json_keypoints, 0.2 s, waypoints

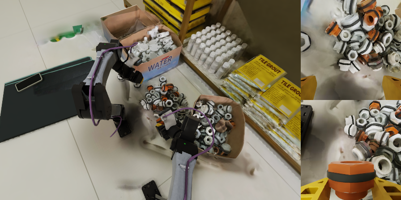R 190 70 145, -4 77 -64, 100 8 3, 42. L 173 339 182, 51 -23 -83, 34 -83 44, 69. Camera 33 -87 784, 22 41 -89, 89 -46 1
{"right": {"points": [195.6, -21.8, 221.9, 159.7, 67.6, 144.0, 221.3, 72.4, 145.6]}, "left": {"points": [112.1, 365.9, 281.4, 188.6, 301.8, 201.4, 158.2, 375.3, 162.5]}}

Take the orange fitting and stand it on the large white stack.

{"right": {"points": [222.1, -15.3, 235.2, 169.6, 76.7, 172.1, 224.9, 91.0, 172.7]}, "left": {"points": [119.5, 339.9, 275.6, 193.0, 257.4, 210.8, 177.2, 330.3, 161.7]}}
